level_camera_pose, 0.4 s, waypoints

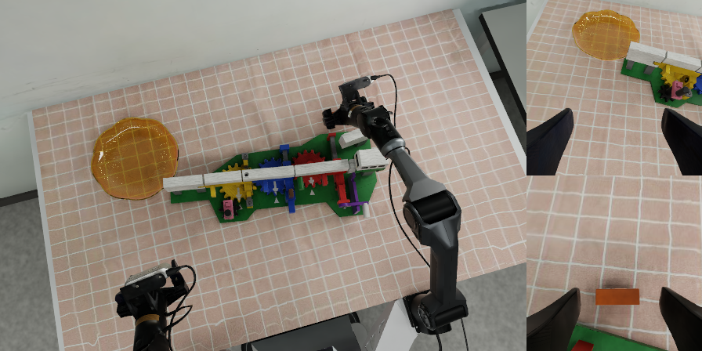R 218 1122 490, -20 86 47, 93 2 36, 78. L -233 930 27, -16 71 69, 94 -11 33, 89. Camera 1180, 0 97 26, 100 0 0
R554781373480586547593502536078 L442733257484571569594489533089

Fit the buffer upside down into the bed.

R552787375480585548593501536077 L442732257483570569594489533090
